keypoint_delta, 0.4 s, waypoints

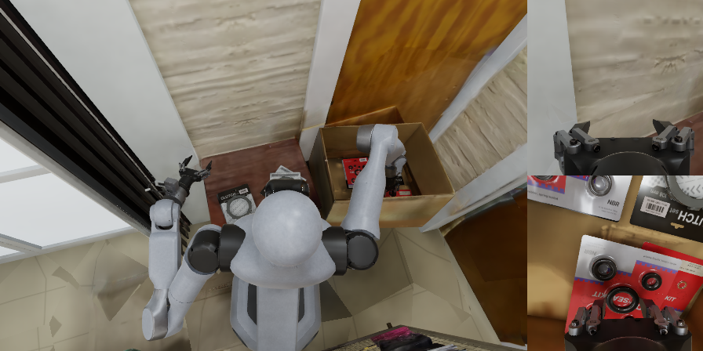R 587 1290 518, 23 92 -32, 94 -12 32, 48. L -278 1010 597, 29 29 91, 96 -3 -29, 90. Camera 1165, -2 89 45, 100 2 0

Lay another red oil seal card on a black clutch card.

R498503550573494527481506521
